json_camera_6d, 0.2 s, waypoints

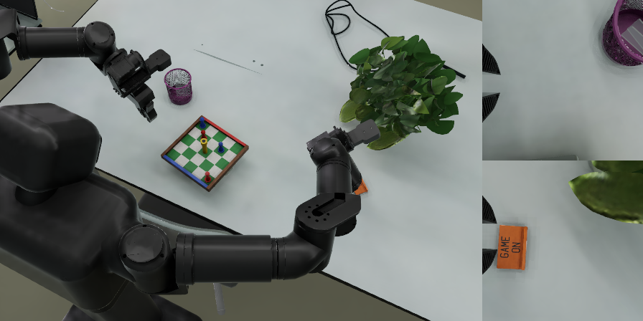R 314 33 1317, 43 32 84, 35 80 -48, 24. L -282 -137 1386, 7 46 89, 70 61 -37, 17. Camera 1236, 0 -51 -86
{"right": {"position": [0.314, 0.033, 1.317], "rotation": [0.830, -0.505, -0.236, 0.351, 0.803, -0.482], "gripper": 0.024}, "left": {"position": [-0.282, -0.137, 1.386], "rotation": [0.709, -0.649, 0.277, 0.702, 0.607, -0.373], "gripper": 0.017}}

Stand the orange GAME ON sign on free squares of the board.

{"right": {"position": [0.326, 0.040, 1.324], "rotation": [0.830, -0.493, -0.263, 0.328, 0.811, -0.485], "gripper": 0.024}, "left": {"position": [-0.285, -0.137, 1.389], "rotation": [0.710, -0.648, 0.277, 0.701, 0.607, -0.375], "gripper": 0.018}}
